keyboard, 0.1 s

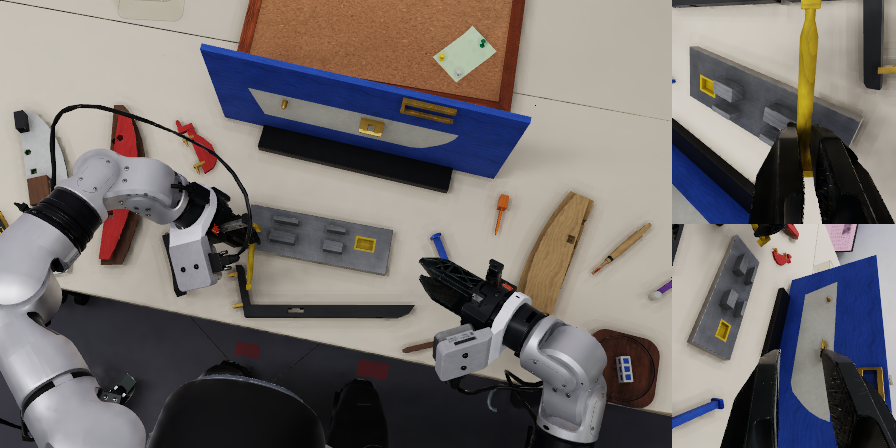R 102 770 154, -74 38 55, -6 -86 51, 24. L -109 875 219, 54 83 -14, -84 53 -7, 7. Camera 940, 0 96 26, 100 0 0

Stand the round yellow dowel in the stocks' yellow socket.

R> a8 r1 w2 i4 q4 l5 L> d7 r2 s3 k5 q5 l3 x7
